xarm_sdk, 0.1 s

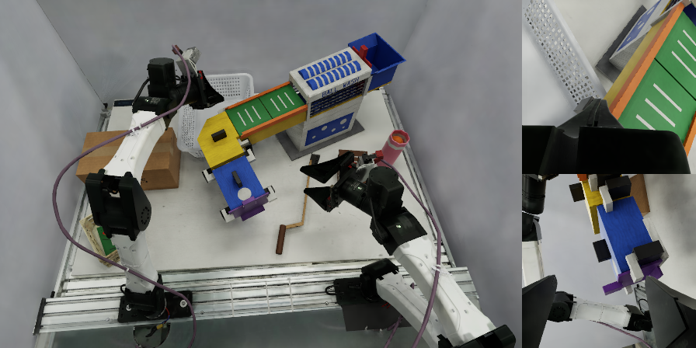R 234 -131 252, 74 62 -26, -20 -17 -96, 83. L 525 94 266, 62 -70 -36, -52 -71 48, 0. Camera -141 10 932, 51 -3 -86, -7 -100 -1
right.set_servo_cartesian([234.2, -131.4, 252.2, -105.2, -0.2, -49.8])
right.set_gripper_position(841)
left.set_servo_cartesian([525.0, 93.8, 266.0, 126.6, -53.5, 10.7])
left.set_gripper_position(0)

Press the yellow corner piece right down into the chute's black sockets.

right.set_servo_cartesian([234.1, -131.4, 252.3, -105.2, -0.2, -49.8])
right.set_gripper_position(850)
left.set_servo_cartesian([521.0, 94.8, 255.7, 127.0, -53.0, 10.5])
